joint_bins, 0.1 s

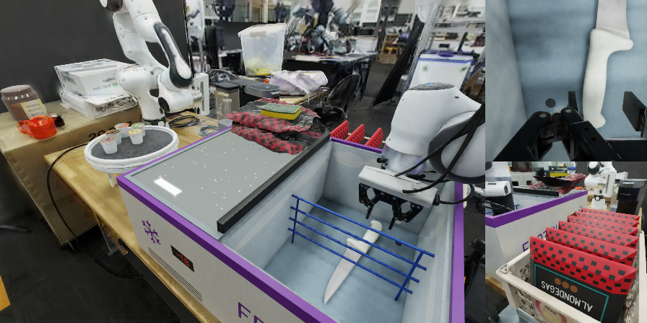R joints 19 6 -9 -156 2 162 88, 393 66 106, 0 0 -100, 99 15 0, 51. Camera 258 629 553, 68 -53 -50, -62 -78 -1

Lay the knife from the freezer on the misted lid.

127 134 130 129 132 132 127 148
